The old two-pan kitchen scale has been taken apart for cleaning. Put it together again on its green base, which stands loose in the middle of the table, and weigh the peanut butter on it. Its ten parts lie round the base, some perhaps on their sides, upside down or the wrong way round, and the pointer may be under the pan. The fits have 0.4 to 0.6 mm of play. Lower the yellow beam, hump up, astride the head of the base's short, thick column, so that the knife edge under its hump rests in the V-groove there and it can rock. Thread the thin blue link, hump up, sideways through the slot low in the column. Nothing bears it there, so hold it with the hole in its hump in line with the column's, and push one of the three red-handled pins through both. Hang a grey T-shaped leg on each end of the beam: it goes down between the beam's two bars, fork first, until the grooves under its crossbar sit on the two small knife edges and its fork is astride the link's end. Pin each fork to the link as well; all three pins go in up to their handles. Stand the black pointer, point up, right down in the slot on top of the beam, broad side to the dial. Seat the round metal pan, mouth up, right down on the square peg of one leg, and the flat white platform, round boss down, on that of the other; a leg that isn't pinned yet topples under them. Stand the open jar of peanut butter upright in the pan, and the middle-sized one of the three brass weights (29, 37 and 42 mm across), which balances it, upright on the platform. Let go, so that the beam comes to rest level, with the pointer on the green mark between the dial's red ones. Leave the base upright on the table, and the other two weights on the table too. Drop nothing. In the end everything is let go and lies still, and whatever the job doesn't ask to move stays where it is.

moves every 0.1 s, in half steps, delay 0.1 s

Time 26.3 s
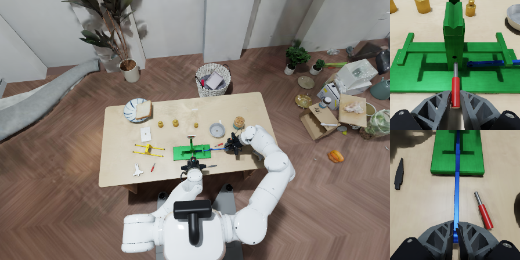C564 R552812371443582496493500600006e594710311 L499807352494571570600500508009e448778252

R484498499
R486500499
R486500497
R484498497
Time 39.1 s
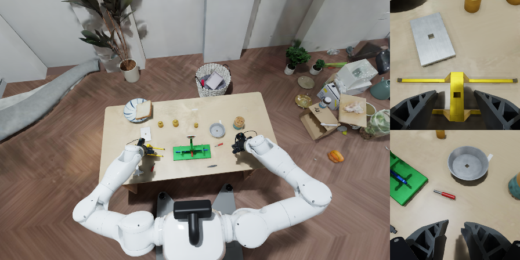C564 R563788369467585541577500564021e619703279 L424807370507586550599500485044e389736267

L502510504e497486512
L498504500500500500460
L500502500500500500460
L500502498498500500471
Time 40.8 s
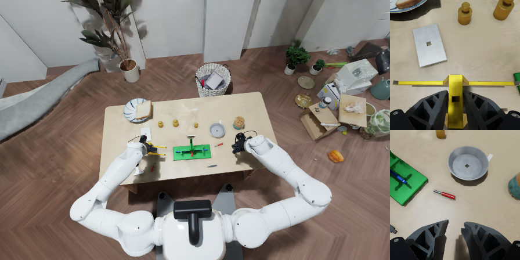C564 R563788369467585541577500564021e619703279 L432790367504588548600500492016e388732269

L578428496506494498490e512490543
L570454497504496502490
L570468495502496500490
L548476498
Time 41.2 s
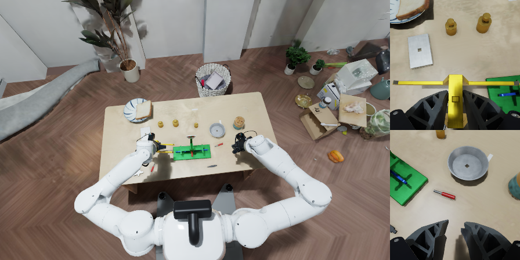C564 R563788369467585541577500564021e619703279 L446778365501587550600500498016e391732277

L548484500502498500490e514490535
L558486499502494500490e524488547
L574484497
L548488500
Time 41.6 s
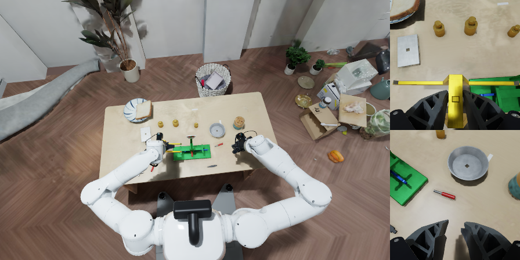C564 R563788369467585541577500564021e619703279 L458776365500587550600500501016e396732286

L548492500502498500490
L558494499502494500490e532482550
L576494498500496500490e537466560
L544492502
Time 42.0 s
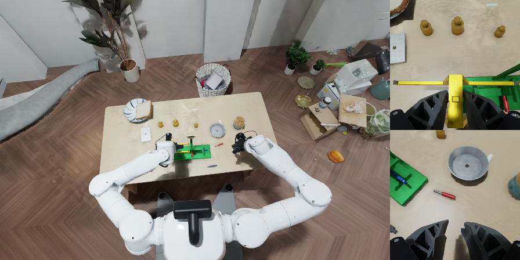C564 R563788369467585541577500564021e619703279 L470775364499587550600499503016e402731294

L546492502
L558496501502496500490e536460546
L572494501
L544494504502498500490
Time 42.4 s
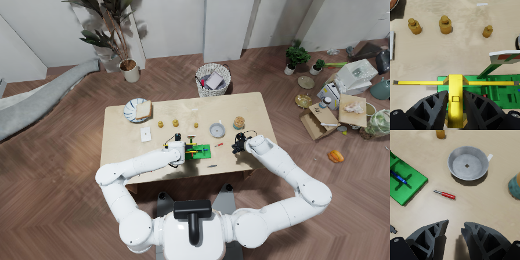C564 R563788369467585541577500564021e619703279 L482775363498587550600500505016e410725304

L540496502e533466532
L546498502502496500490e540464534
L550494504
L538496504502498502490
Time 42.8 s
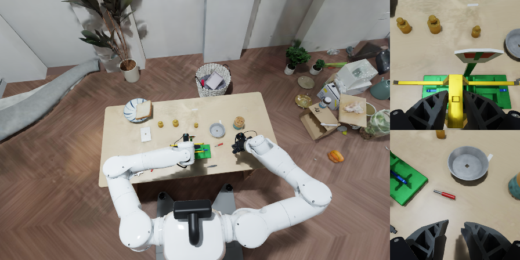C564 R563788369467585541577500564021e619703279 L492775363497586550600500507016e417720310

L528498503
L516500511e517462515
L505504516e508456510
L497500524
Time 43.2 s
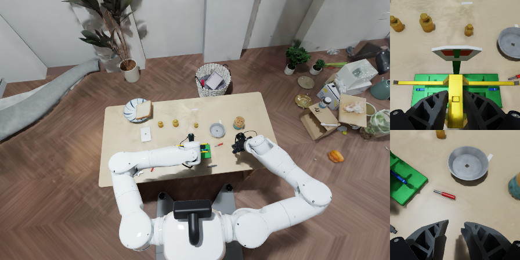C564 R563788369467585541577500564021e619703279 L497776364496586550600500507016e423716314

L499502518
L501502514e506468506
L503502514e508458506
L499498518
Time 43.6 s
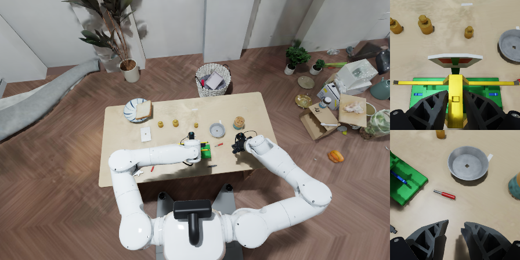C564 R563788369467585541577500564021e619703279 L497777367496586550600500507016e424712315

L499498512
L500498504
L500496502
L502496502e500488500
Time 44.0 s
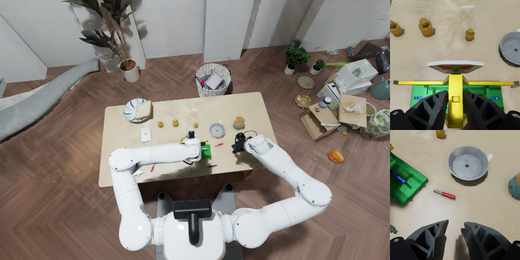C564 R563788369467585541577500564021e619703279 L497778368495586551600501508016e425709315

L502496502e500488500
L500494502
hold
hold
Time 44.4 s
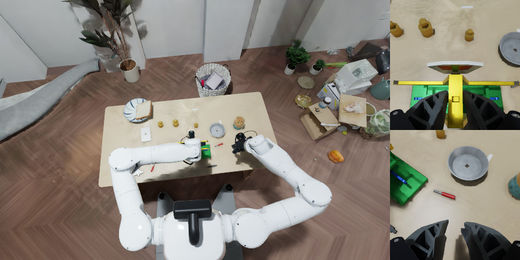C564 R563788369467585541577500564021e619703279 L497777368496586551600501507016e425708316

hold
hold
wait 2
L500510500498498498506
L500516500
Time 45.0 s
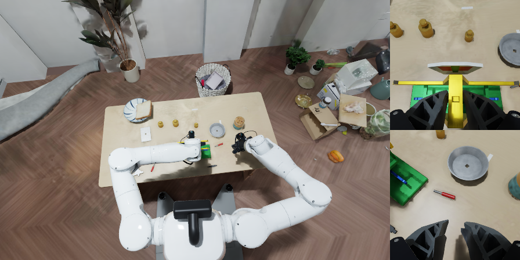C564 R563788369467585541577500564021e619703279 L497777369496586551600500508016e425708315

L498530500
L498534500e510488504
L498526498e510478504
L498518500
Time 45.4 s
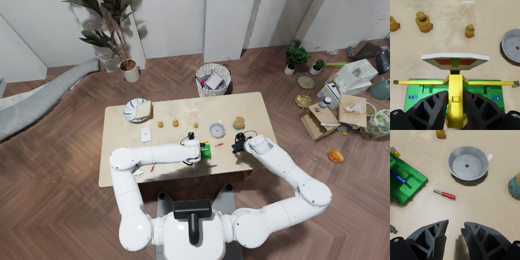C564 R563788369467585541577500564021e619703279 L497783368497587550600499509016e426708316

L500520502
L500520500
L500518500e510490504
L502514500e512486505
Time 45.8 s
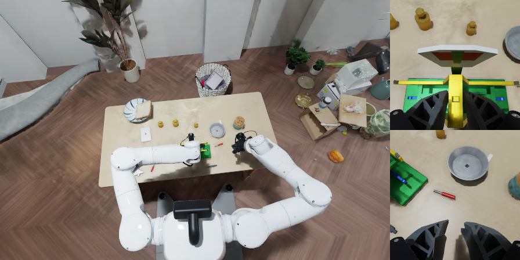C564 R563788369467585541577500564021e619703279 L497786369496586550600499509016e426707316

L500512502
L500514500
L500512500
L502506500
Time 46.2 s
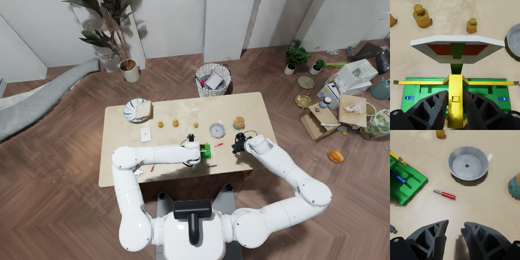C564 R563788369467585541577500564021e619703279 L497789369496586550600499508016e427706316

L500504500
L500504500
L500504500
L500504500
L500504500
L500504500
L500504500
L500504500
L500504500
L500504500
L500504500
L500504500
L500504500500500502520
L500504500500500502520
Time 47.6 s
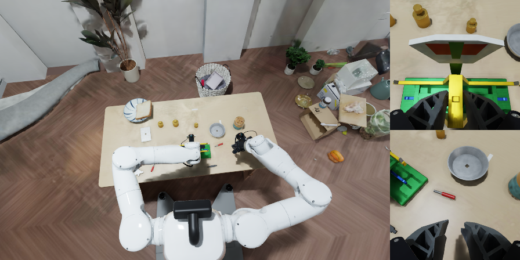C564 R563788369467585541577500564021e619703279 L497789369496586550600499508020e428706316

L500502498498500500512
hold
hold
hold
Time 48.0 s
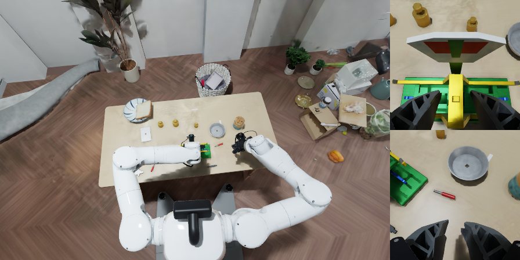C564 R563788369467585541577500564021e619703279 L497789369496587550600500508035e428706317

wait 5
R526512493502496502540 L498480490
R553524488506492506540 L497460478500502502500
R567532485504496504540 L499452476
R567532483502496504523 L471462483502512508540
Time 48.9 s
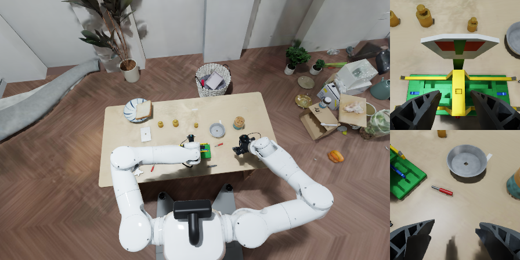C564 R569790368463583542574500567061e620704275 L497785366496587549600501508035e426704316

R565528485504494504511 L442472489501520514540e457456478
R569530485504496504500 L434478493501518516528e455454474
R565530483502494504500 L432480493501520516509
R569532483502494504500 L430482493499522516500
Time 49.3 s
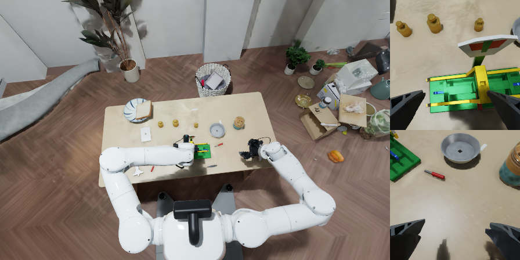C564 R581795365457580542571501571078e621706271 L486779363494586550599510495077e418697312

R567532485504494504500 L430484493499520516500
R569534483504494502500 L434482493501520516500
R569534481502494502500 L432482493501520516500
R565532481502494502500 L432484493499520516500
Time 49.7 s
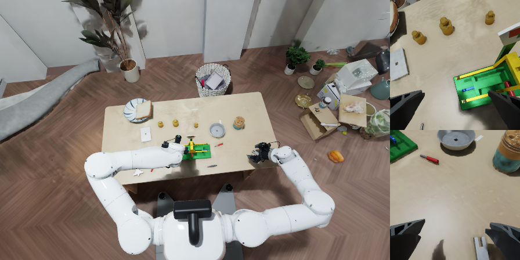C564 R594801363452577542567501575078e621707270 L472776362492586551596522480078e408692304

R565532483502494504500 L432484493499520516500
R567534481502494504500 L430482493499520516500
R567534481502494502500 L432484491499518514500
R567536479502492502500 L462490494497530520500
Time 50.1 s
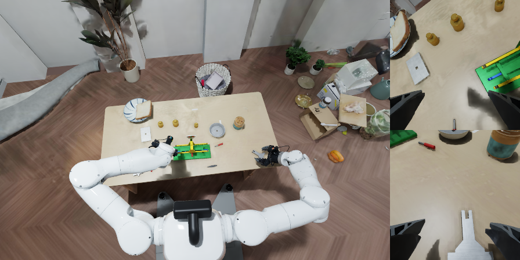C564 R607806360446573543563501578078e620709275 L457772361489585552588532466078e399690295

R569536479502492502500e482542541 L490498498495542528500
R567538479500492500500e478554539 L500500498495542526500
R539526486 L502502498493552532500
R512518491 L500500498492562540500
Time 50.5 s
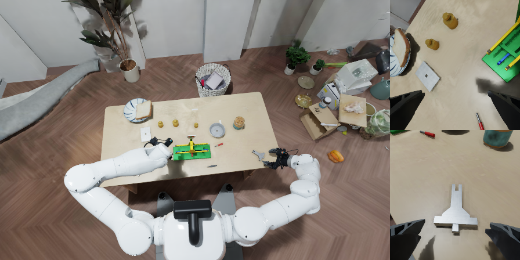C564 R619811357442570541558500581078e617715282 L454771361489584552566546440078e397688292

R500504498 L500500496492564540500
L500502496490564540500
L492500498490566544500e562396505
L492500500492566546500e582384502
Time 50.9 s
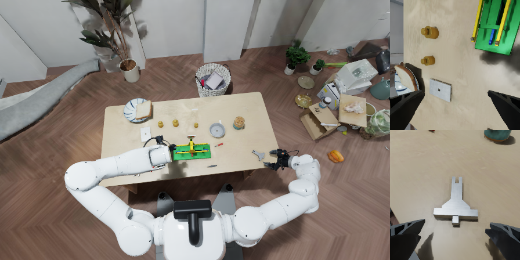C564 R620812356443571541558500581078e616717283 L456772360491585552515553417078e402679292

L484494501494564548500
L488498499492564544500
L490498500492564544500
L490498500492564544500
